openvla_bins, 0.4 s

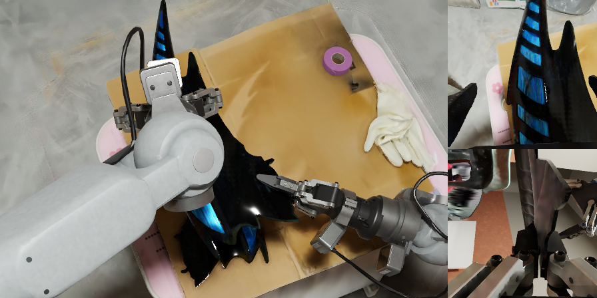R 58 45 1103, -93 -34 -14, 24 -28 -93, 5. L -85 -73 1075, -12 -24 96, 97 -21 7, 100. Camera 1271, 0 -43 -90

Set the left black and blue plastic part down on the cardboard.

153 123 152 121 140 120 0 102 147 119 137 125 130 255
